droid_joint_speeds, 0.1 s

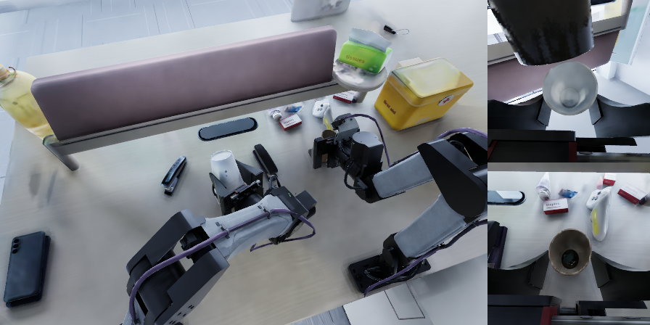R joints 1 95 18 55 -1 0, 371 -301 43, 93 3 -38, 3 -100 0, 86. L joints -69 121 85 -67 -76 86, 295 29 184, 89 40 -23, -37 91 17, 66. Camera -24 80 747, 50 -15 -85, -29 -96 0

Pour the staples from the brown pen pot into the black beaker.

[0.00, 0.00, 0.00, 0.00, 0.00, 0.00, 0.00, 0.00, -0.11, 0.15, -0.30, 0.00, -0.04, 0.31]
